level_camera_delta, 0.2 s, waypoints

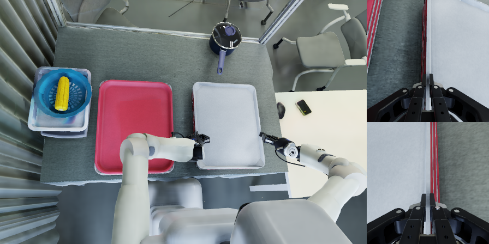R 617 1065 283, -30 77 56, 94 34 4, 8. L 272 1065 270, 25 77 59, 94 -34 4, 8. Camera 1140, 19 94 29, 98 -19 0

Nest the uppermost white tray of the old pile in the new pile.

R500500500500500500492 L501501498500500500492
